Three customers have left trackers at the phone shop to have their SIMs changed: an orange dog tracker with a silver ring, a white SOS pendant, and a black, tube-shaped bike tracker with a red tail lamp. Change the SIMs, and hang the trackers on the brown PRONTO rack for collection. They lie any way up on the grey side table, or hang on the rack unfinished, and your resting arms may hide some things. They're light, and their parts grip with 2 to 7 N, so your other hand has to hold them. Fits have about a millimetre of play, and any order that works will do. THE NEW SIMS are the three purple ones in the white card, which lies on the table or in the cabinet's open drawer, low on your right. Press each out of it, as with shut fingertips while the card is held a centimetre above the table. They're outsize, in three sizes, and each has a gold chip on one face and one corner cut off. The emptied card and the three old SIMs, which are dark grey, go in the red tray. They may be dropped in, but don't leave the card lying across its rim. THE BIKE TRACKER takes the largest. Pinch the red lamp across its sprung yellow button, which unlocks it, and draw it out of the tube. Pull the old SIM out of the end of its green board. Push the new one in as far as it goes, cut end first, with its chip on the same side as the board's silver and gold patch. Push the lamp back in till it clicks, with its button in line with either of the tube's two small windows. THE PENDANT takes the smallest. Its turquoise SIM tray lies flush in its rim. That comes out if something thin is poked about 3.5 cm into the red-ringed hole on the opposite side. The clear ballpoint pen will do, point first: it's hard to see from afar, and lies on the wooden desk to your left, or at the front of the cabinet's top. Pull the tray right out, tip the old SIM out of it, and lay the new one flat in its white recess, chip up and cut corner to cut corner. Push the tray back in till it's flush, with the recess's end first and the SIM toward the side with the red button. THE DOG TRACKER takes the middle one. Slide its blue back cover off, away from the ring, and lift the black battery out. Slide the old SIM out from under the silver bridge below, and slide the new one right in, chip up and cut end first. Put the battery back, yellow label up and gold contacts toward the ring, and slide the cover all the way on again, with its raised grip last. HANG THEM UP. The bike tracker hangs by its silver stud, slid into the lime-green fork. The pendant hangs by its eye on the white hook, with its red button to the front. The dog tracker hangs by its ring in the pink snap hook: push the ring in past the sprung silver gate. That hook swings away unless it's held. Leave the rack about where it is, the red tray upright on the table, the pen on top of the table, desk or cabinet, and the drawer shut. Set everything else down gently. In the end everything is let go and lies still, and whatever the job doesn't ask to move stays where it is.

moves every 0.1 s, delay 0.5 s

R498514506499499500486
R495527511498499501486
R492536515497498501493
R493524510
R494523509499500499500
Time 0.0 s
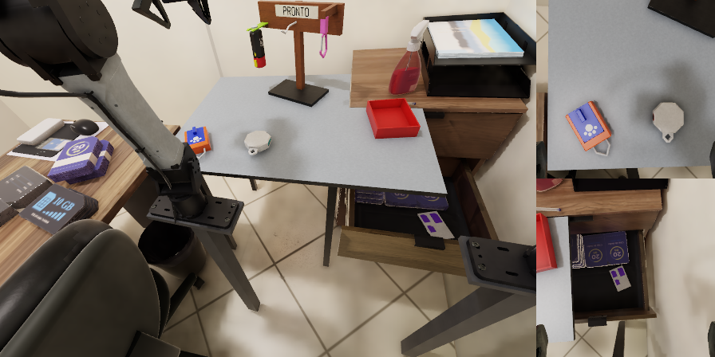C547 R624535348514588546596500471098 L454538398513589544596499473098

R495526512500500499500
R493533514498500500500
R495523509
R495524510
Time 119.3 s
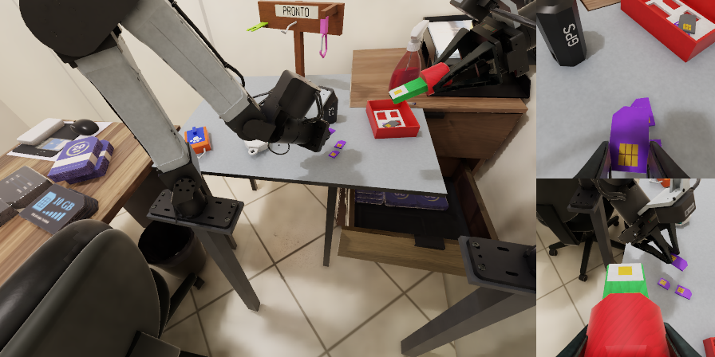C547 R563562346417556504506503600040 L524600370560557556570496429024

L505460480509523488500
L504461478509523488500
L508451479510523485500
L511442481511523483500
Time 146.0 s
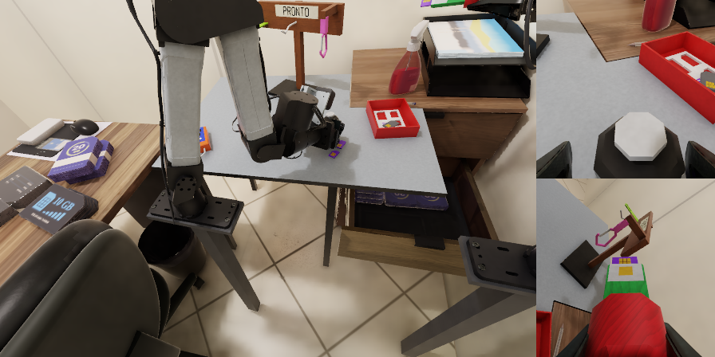C547 R590541382424521561524421557040 L530603383561533572577493437068

L500500500500500500460
L500500500500500500460
L500500500500500500460
L499501500500499500462
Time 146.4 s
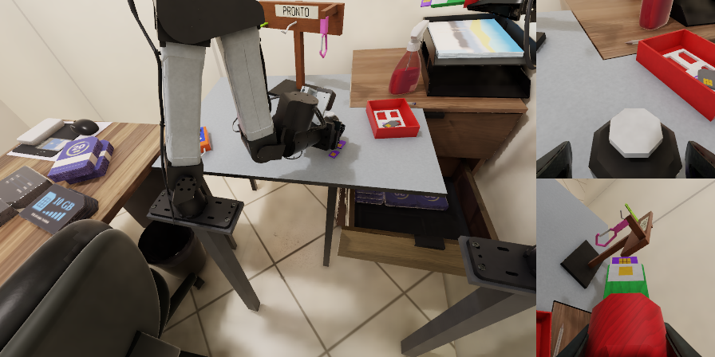C547 R590541382424521561524421557040 L531603383562533571577493436068

L499500500500499500462
L500500500500500500462
hold
hold
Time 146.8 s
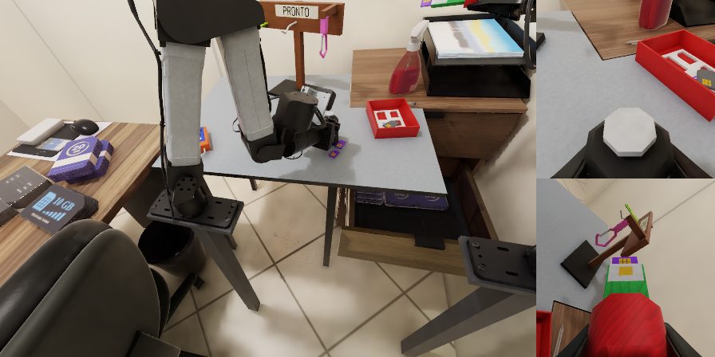C547 R590541382424521561524421557040 L531603383562533571577493436040

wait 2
R499501485502500501500 L501489497
R497503470503501503500 L502478495
R495502457504501505500 L503466493501500499490
R494494462505500504500 L504464496503500495490
R490498463504499505500 L504462499502499493490
R488507463502499506500 L500466502500499495490
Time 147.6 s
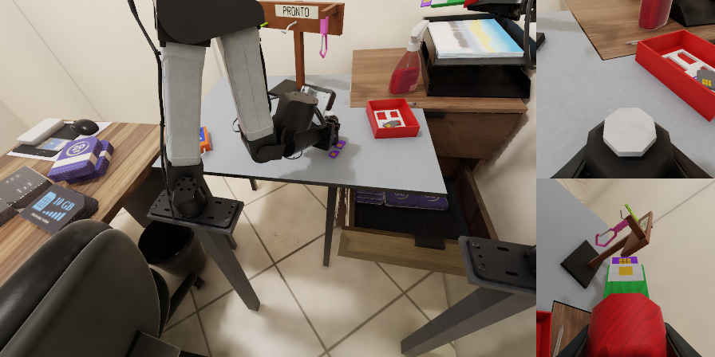C547 R590541382424521561524421557040 L531603383562534571577493436040

R486513458500499507500 L499462504500498494490
R489507469499499506500 L503465504500499493490
R484513485499499504500 L496475503497499491490
R480523499498499503500 L487484502494499489490
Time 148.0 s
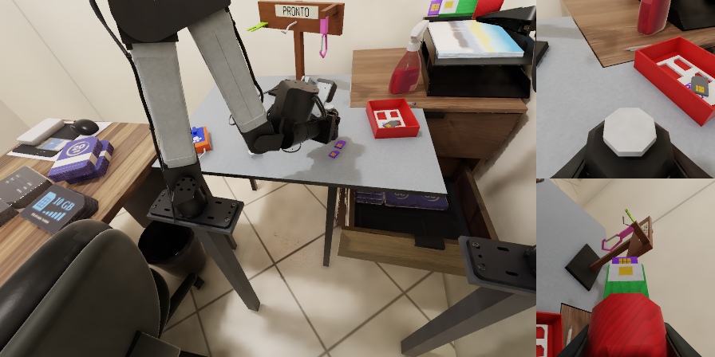C547 R589543372424516564527419552040 L530597382561535570577494436040

R475535503493499504500 L481488499491499488490
R480529504491501504500 L483496497491500491490
R490519504492503503500 L483491497489500488490
R497508504495503501500 L480485498488500484490
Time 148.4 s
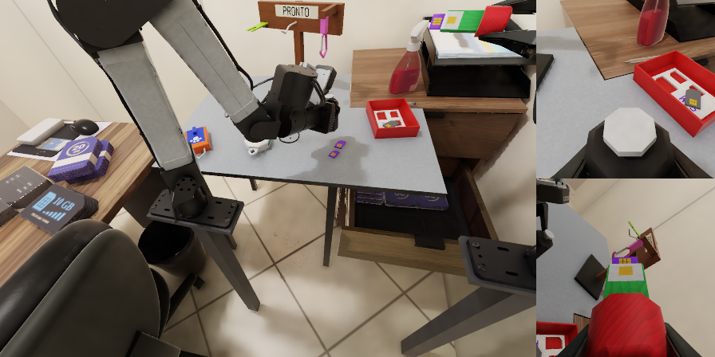C547 R586547361424510564530419549040 L529589382562535571577493436040

R498504503497503500500 L480477499486500479490
R498503502 L484475498485500477490
R498503502 L493471498485502476490
R497503501 L499465498487502476490
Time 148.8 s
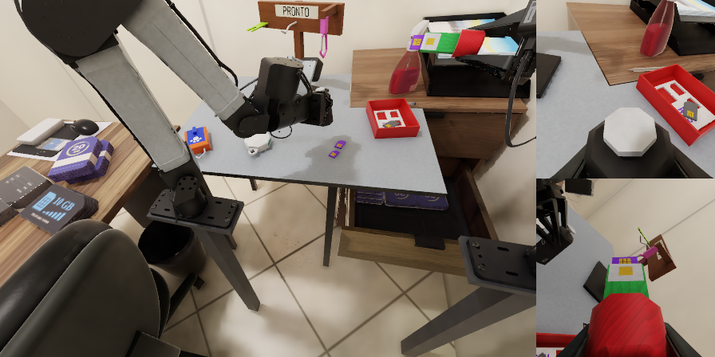C547 R580554361421509561530420551040 L525586383563533570577482439040

R498502500 L503470498490502481490
R499502500 L506466498489502480490
L508461499488501477490
L513454496487501475490
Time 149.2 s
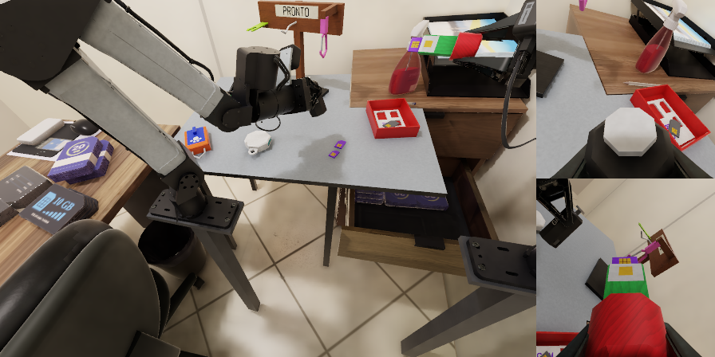C547 R580555362423510563532421552040 L518577385568527568572458445040

L518453491486501474490
L523459492485501474490
L525465493484501475490
L525472495483500475490
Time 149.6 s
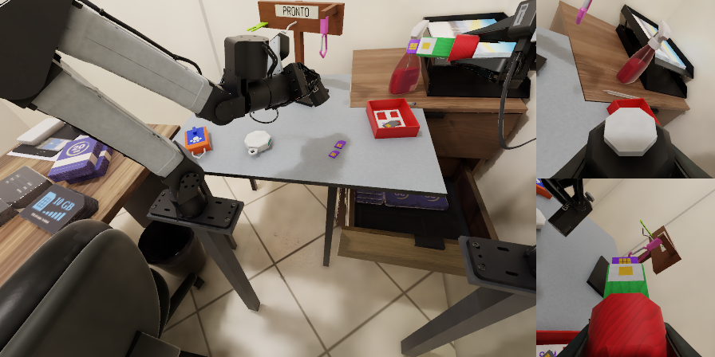C547 R579556362423511563532422553040 L519570385573522565562440450040

L525477495483499476490
L526483494483499476490
L527487494483499476490
L527493494484498477490
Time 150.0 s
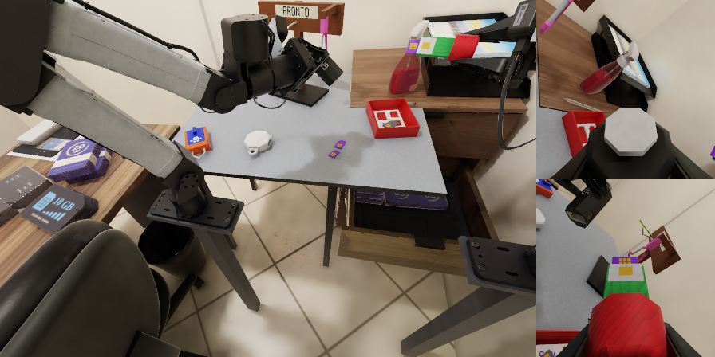C547 R579556362424511563532422553040 L524560384577513562548423458040

L525497495485498479490
L521499496487498483490
L517499498489498486490
L515496499491498487490
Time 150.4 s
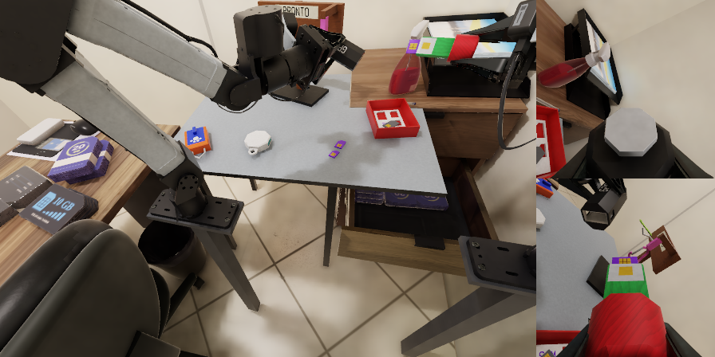C547 R579556362424511563532422553040 L534555382580503561525407472040

L513495499493499489490
L512495498494499490490
L511494497494499491490
L511495497495500492490
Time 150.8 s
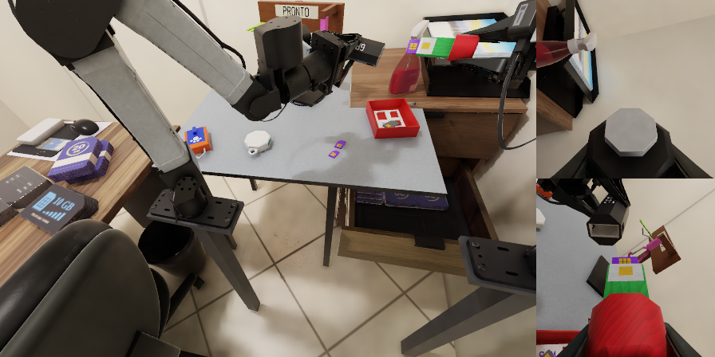C547 R579556362424511563532422553040 L540556381579497561510402483040

L508494497496500493490
L505494499498500495490
L503492500499500497490
L503492500500500497490
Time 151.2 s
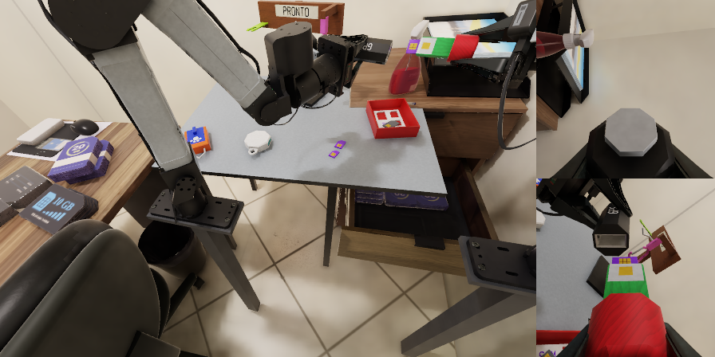C547 R579556362424511563532422553040 L544557381578494563501401489040

L503492500
L503493499
L503493499
L503492498
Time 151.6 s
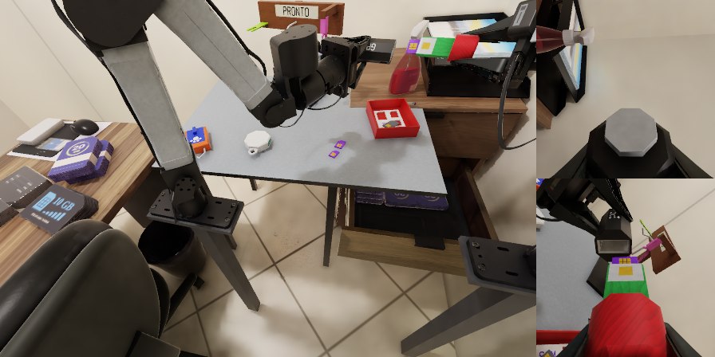C547 R579556362424511563532422553040 L546558381577493564498400492040

L503492498
L502494499
L501496499
L500498499
L500498499
L500499499
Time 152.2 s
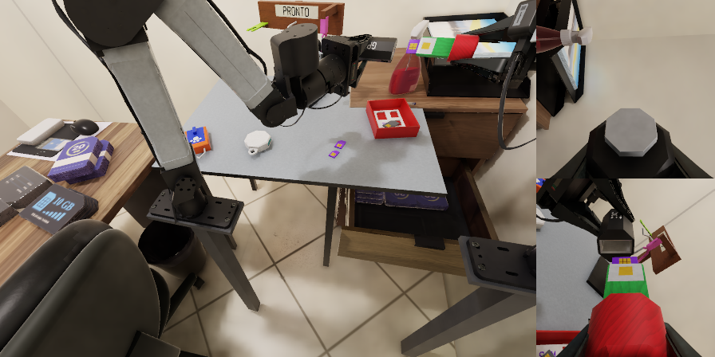C547 R579556362423511563532422553040 L546557382577492563497400492040

hold
L500499499
hold
hold
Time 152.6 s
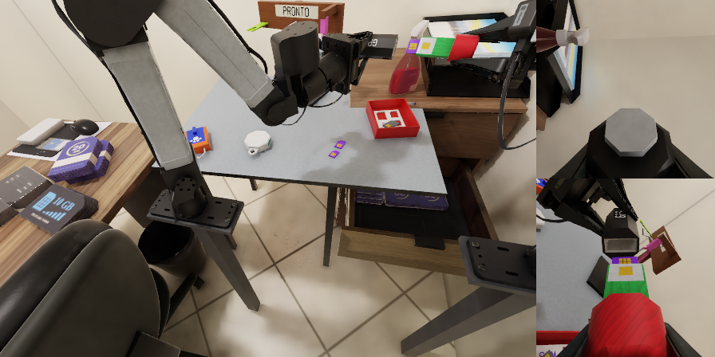C547 R579556362423511563532422553040 L546556382577491564496400492040

R496500501500499501500
R493500502
R493501503
R494503505498500501500
R495504507
R496505508498501501500
R498505508498502501500
R501505507497503501500
R503505506497503500500
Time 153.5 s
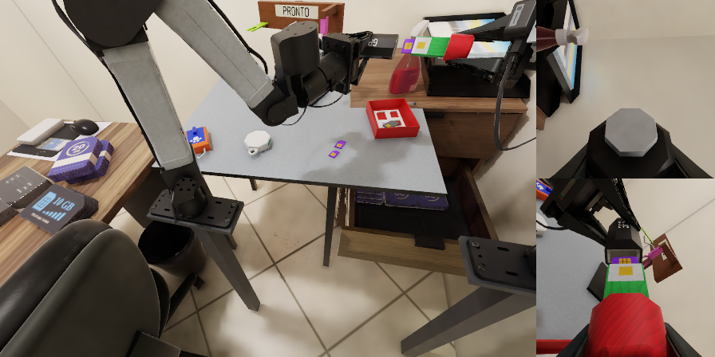C547 R576555361421510560531421553040 L546556382577491564496400492040

R504504505498503500500
R503504505498503500500
R504503505499503500500
R503503505
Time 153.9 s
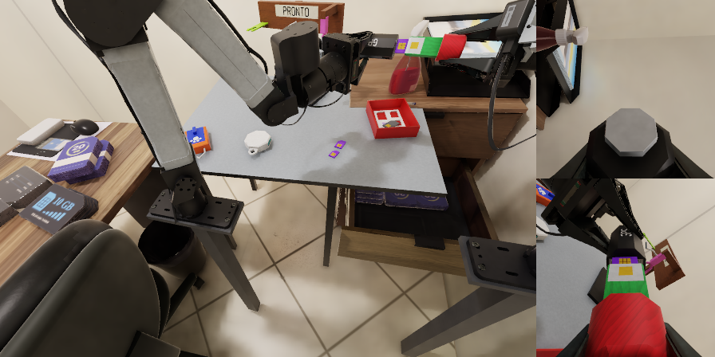C547 R574555362420509559530421553040 L546556382577491564496400492040

R502502503
R501501502
hold
hold
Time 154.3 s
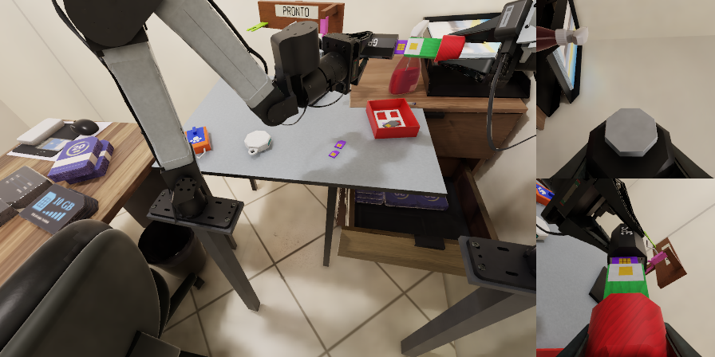C547 R574556363420510560531421554040 L546556382577491564496400492040

hold
hold
R497500501
R494500503
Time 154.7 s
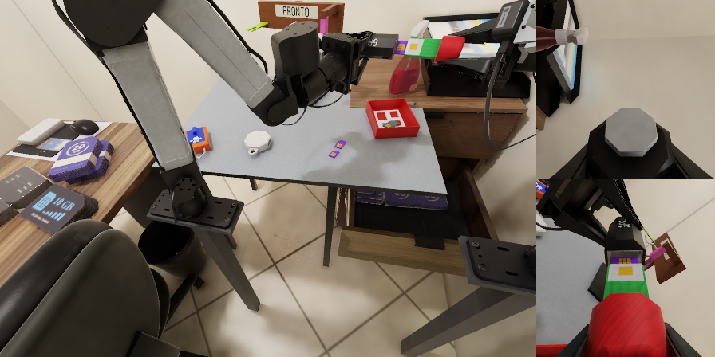C547 R575556364422510561532422554040 L546556382577491564496400492040

R493500503
R494501504
R494501505498501500500
R494501505
R496500504
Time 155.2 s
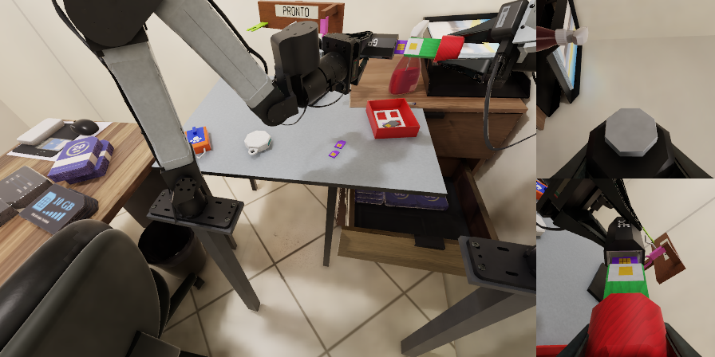C547 R574556364421510561531422553040 L546556382577491564496400492040

R499499503
R500498502
R500498502
R500497501
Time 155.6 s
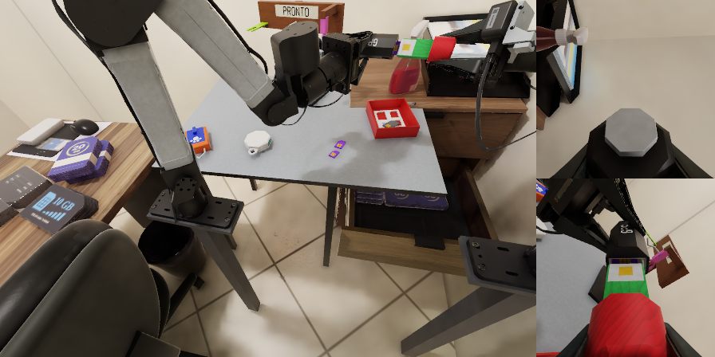C547 R571557365421510560531422554040 L546556382577491564496400492040

R500497501
R500497501
R500497501
R500497501
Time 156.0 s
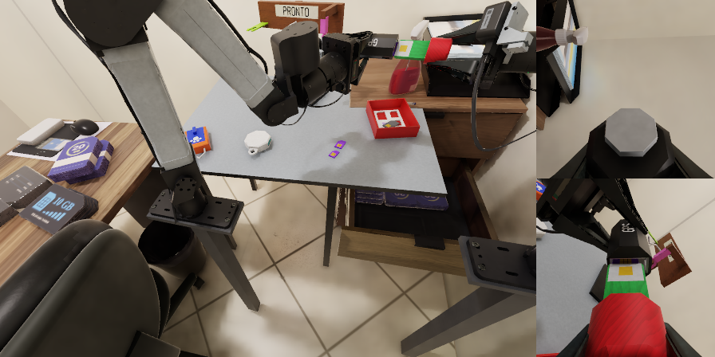C547 R571557365422511561532423555040 L546556382577491564496400492040

R500497501
R500497501
R500496501
R500496501
R504494497503500499500
R508492494504500498500
R511490492505500498500
R511489491507499497500
R509490493506499498500
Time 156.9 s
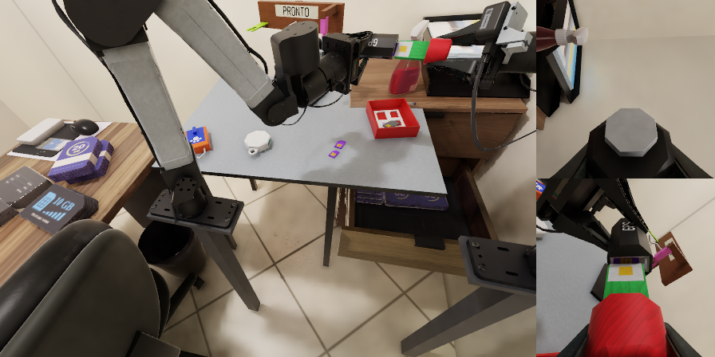C547 R571557366422512561532423555040 L546556382577491564495400492040

R504493497505499498500
R501496500503499499500
R499499502501500500500
R498501504
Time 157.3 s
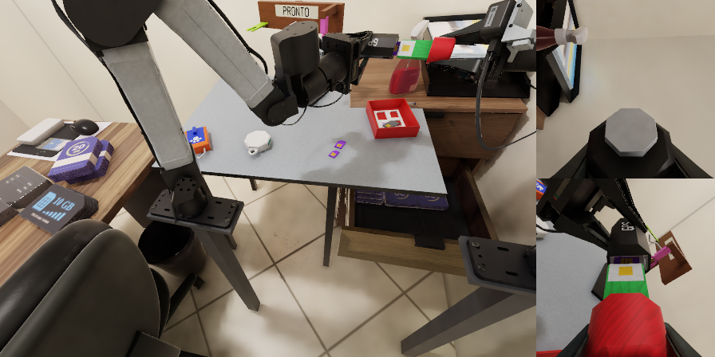C547 R572557364422512561532423556040 L546556381577491563495400492040

R499501504
R500501503
R501500502
hold
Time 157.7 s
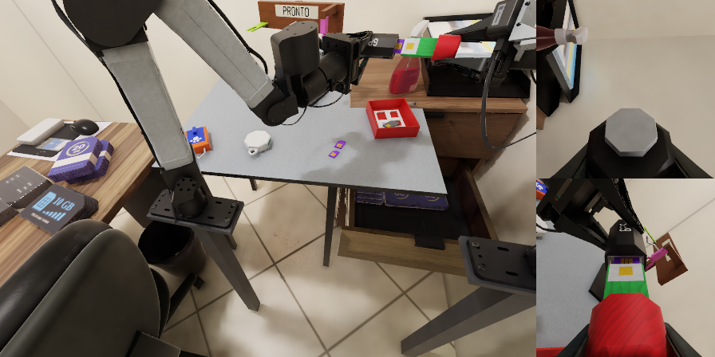C547 R573556364422511561531422554040 L546556381577491563495400492040

hold
hold
hold
hold
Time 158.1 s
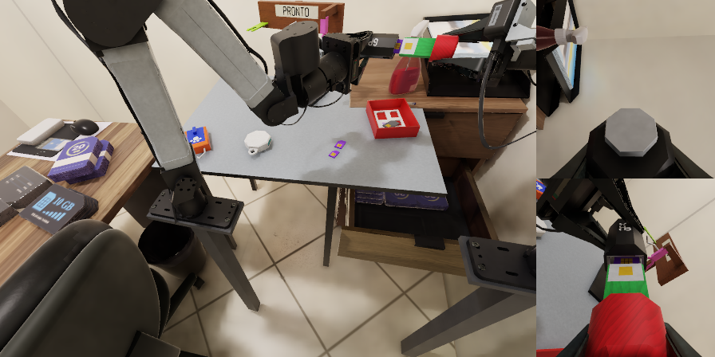C547 R573556365422511561531422554040 L546556381577491563495400492040

hold
hold
R497501500499500500500
R494502501
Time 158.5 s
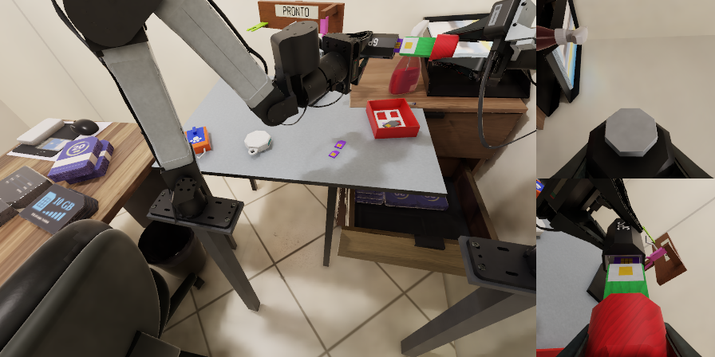C547 R573556365422511562531422554040 L546556381577491563495400492040

R493501501498500500500
R496501501
hold
hold
hold
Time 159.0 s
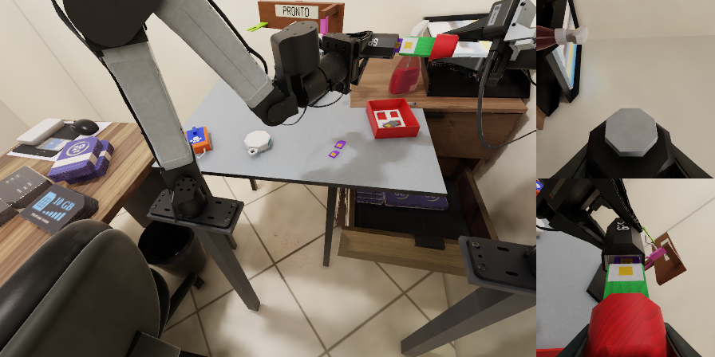C547 R572556365422511562531422554040 L546556381577491563495400492040

hold
hold
hold
hold
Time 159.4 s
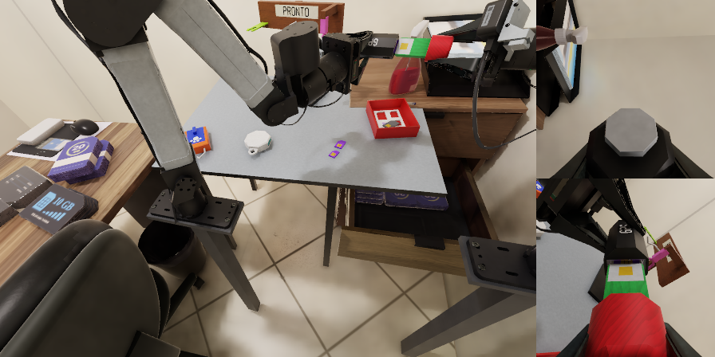C547 R571556365422512562531422554040 L546556381577491563495400492040

hold
hold
hold
R498499501
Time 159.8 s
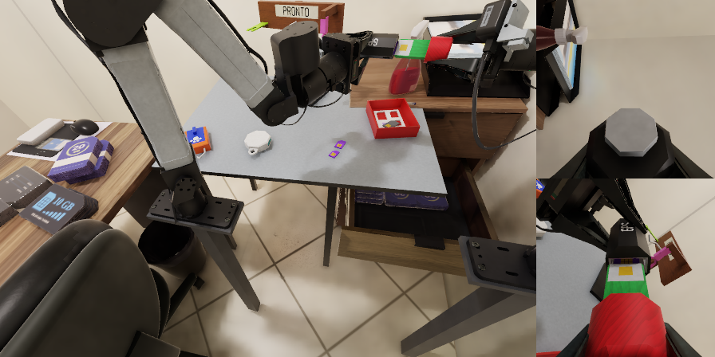C547 R571556365422512562531423555040 L546556381577491563495400492040

R496499502
R495499503
R496500505
R495500505
R494500505
R493500505 L502500498
R493501504 L502500498
R495501503
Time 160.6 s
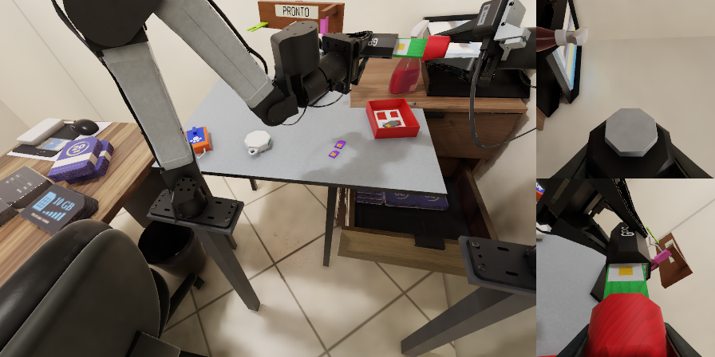C547 R570556366422513561531423555040 L546556382576491564495400492040

R497501502
R498501501
hold
hold
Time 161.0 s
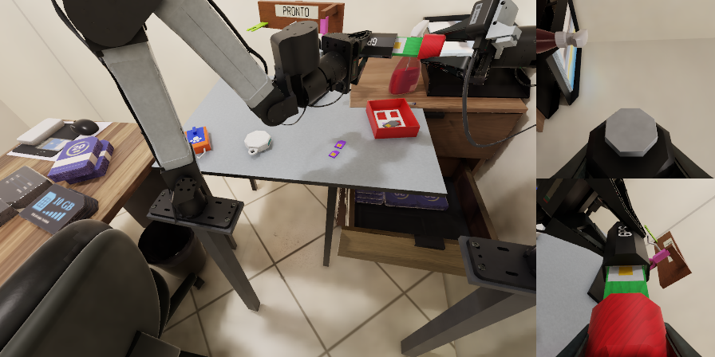C547 R568556367423513562531422555040 L546556382576491564495400492040

R493500505501499500500
R488500509502498500500
R485500510
R486500509
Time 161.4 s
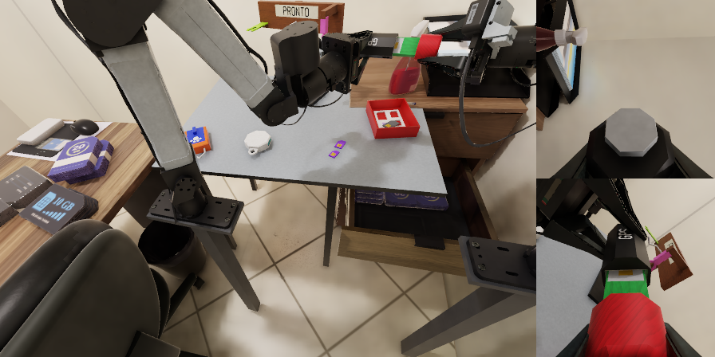C547 R567556368423513562531423555040 L546556382576491564495400492040

R488499508
R493499505
R494499504
R494499504
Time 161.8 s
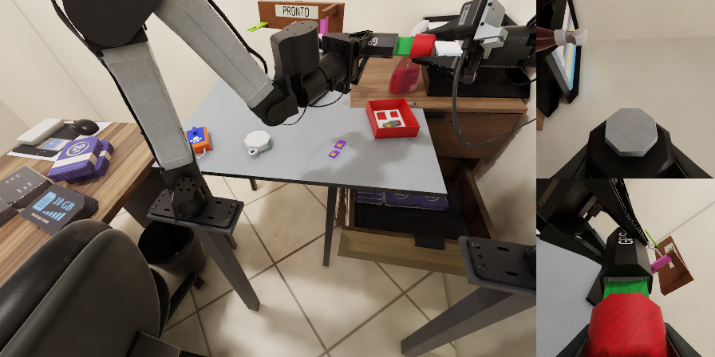C547 R565556369422512561530422554040 L546556382576491564495400492040

R493499505
R492499505
R493499505
R495499503
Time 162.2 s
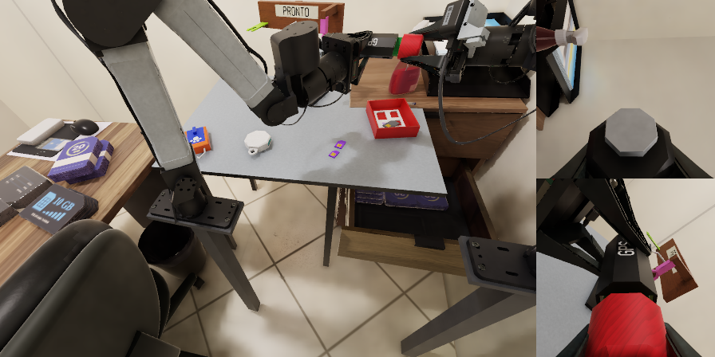C547 R561556372421512561530422555040 L546556382576491564495400492040

R496499502 L501499499
R496499501 L502499498
R497499501 L502500498
R497499501 L502500497
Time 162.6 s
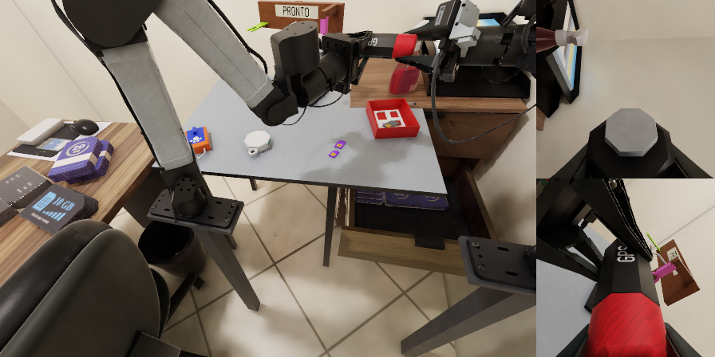C547 R559556373422512561530422554040 L546556382576491565495400492040

R497499501 L502500497
R497499500 L502500497
R497499500 L502500497
R497499500 L503500497
R498500500 L503500497
R498500499 L503500496
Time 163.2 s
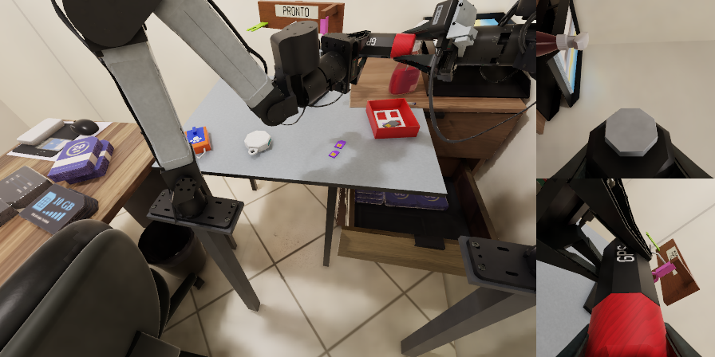C547 R559556374422512561531422554040 L546556382575491565495400492040

R498500499 L503500496
R498499499 L503500496
R498500499 L503500496
R498500499 L503500496
R498499499 L503500496
R498500499501499500539 L503500496
R498500499501499500539 L503500496
R501503499499500500520
R505505500 L496500505500497500490
R505505500 L495500507500496500490
R504505500 L495500507500496500490
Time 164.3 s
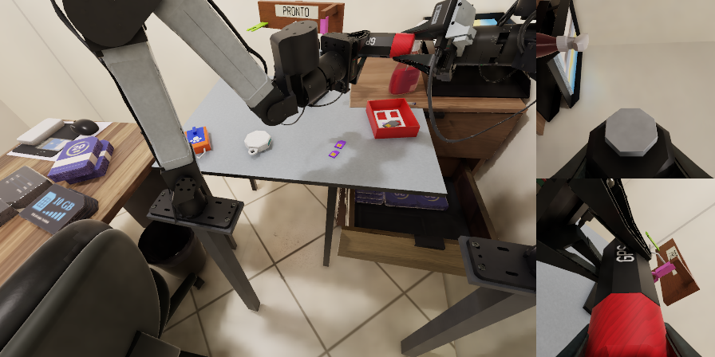C547 R558556374422511561531422554049 L546556382576491565495400492040

R514508490 L495500507499496500490
R525511480497501500500 L496500505499496499490
R524510478 L497499504
R520503476 L498499503
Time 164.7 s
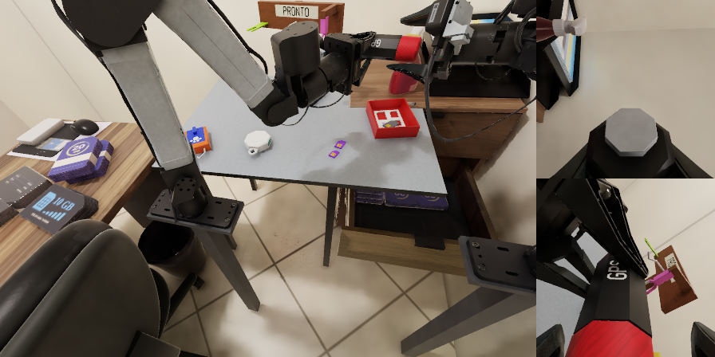C547 R557555374421510560530421553078 L547556380579491561495400492040

R519501476 L499499502
R521500476
R520498476
R511497485502498499500
R502495493503498499500
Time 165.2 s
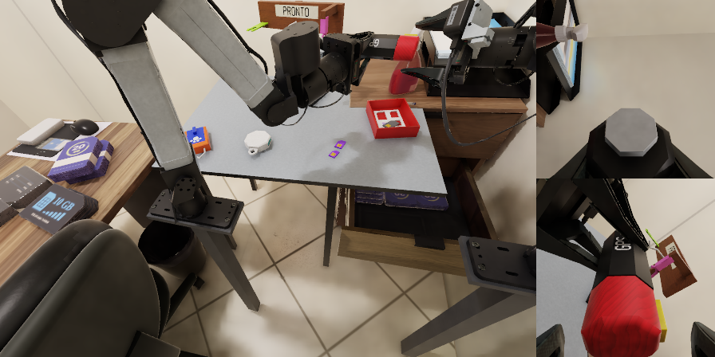C547 R563556370422512562532423555078 L547556381577492563496400492040

R498497497502498499500 L489504508503501505490
R499498498 L477509516506501511490
R500498498 L469512520507500515490
R500497499 L466513520510502518490
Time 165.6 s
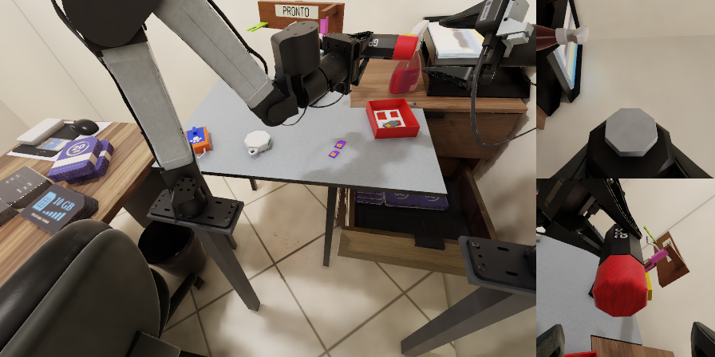C547 R570555365422512562532423555078 L546556381577492564496400492040

R500497499 L468512518512504519490
R500497499 L472511515511505518490
R500497499 L473512513511506518490
R500497499 L472511514512507519490
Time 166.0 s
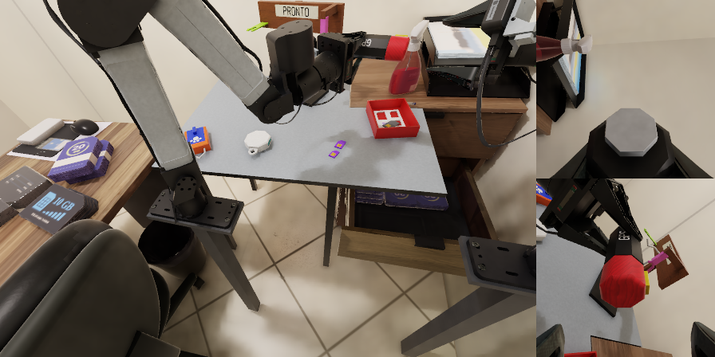C547 R571554364422512561531423555078 L541557387575495566503401490040

R500497499 L477511511511507517490
R500497500 L479503512512507516490
L480497515514507516490
L482492515514506513490
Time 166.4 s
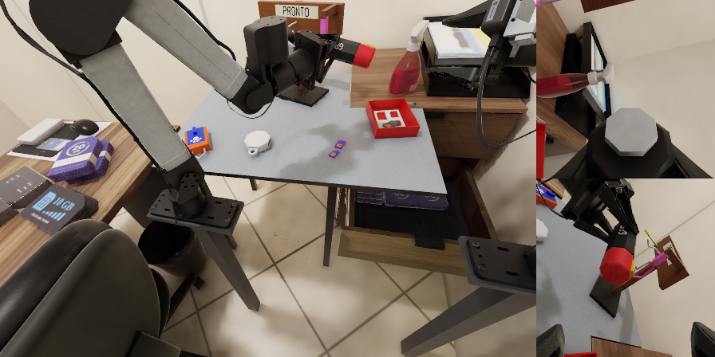C547 R570554364421512561531422555078 L531559394575501566517403483040

L481490517515506514490
L478492518515506516490
L481494515514506514490
L482498515513506514490
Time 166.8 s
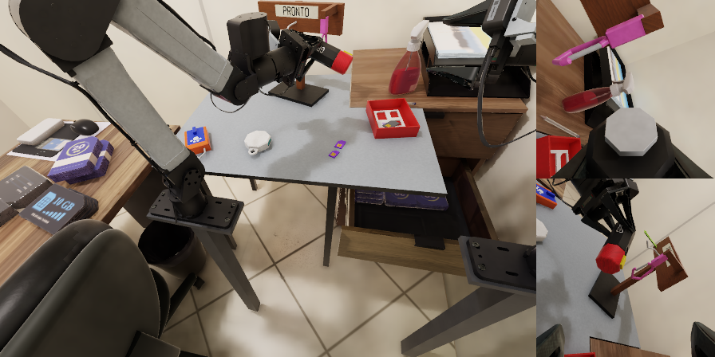C547 R570554364421512561530422554078 L522561402575508565532409475040

L481504517512507516490
L481507518510506516490
L479507520511506517490
L477507521512506518490
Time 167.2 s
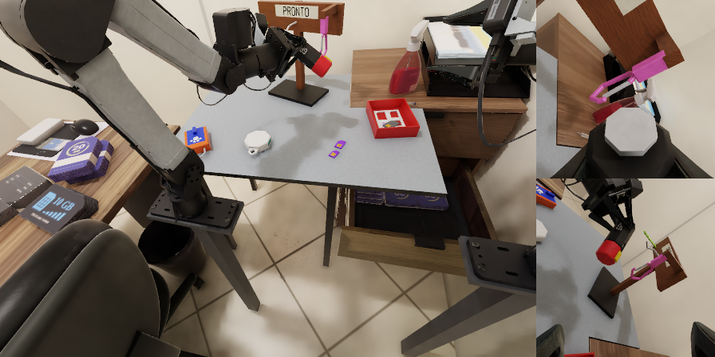C547 R570554364421511561530422554078 L513562409574514566545417466040

L480504518511506515490
L479504519512506516490
L477505520512507517490
L479505518511506515490
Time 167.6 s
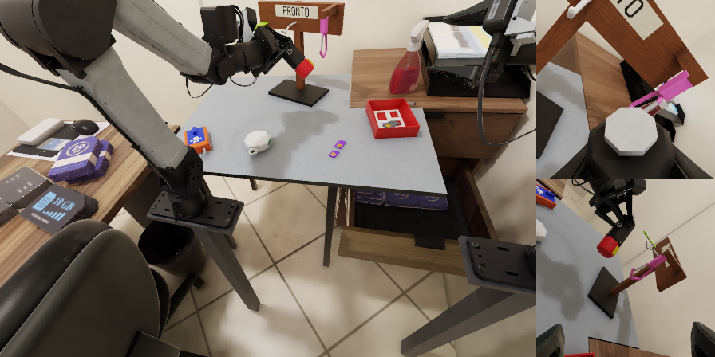C547 R570553364421511561530422554078 L505563416573519566556428459040

L478504519512506516490
L477505521512506517490
L479505519511505515490
L477505519512506516490
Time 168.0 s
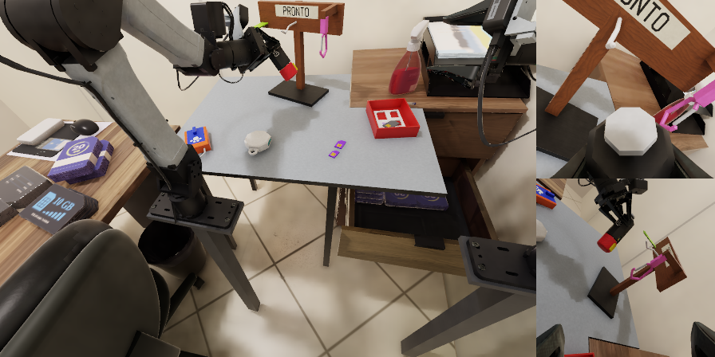C547 R570553364421511561530422554078 L496565423570524567565441452040

L475506521512506517490
L478505519510505515490
L477505520511505516490
L475506521511506517490
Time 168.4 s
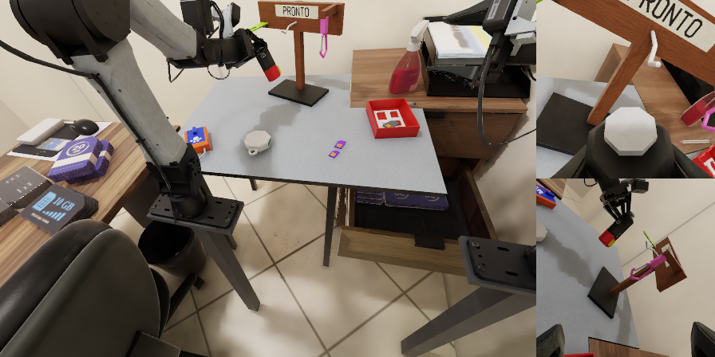C547 R570553364421511561530422554078 L488566431567528569573457447040

L477505519510505515490
L478506523511504516490
L481505526511503516490
L483506524509503515490
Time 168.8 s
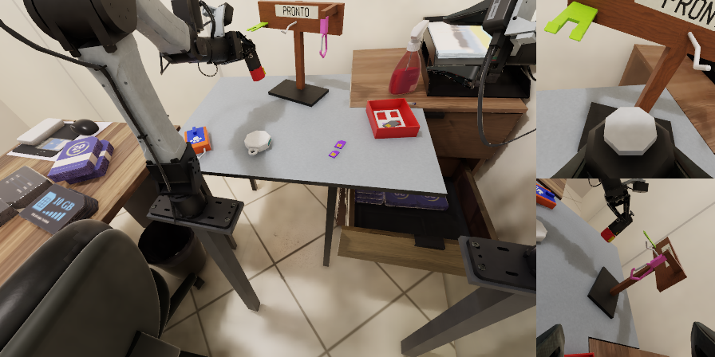C547 R570553364421511561530422554078 L479568438563532571577473443040

L496506520505502510490
L507504516503503506490
L513504515501503503490
L515504512500503501490
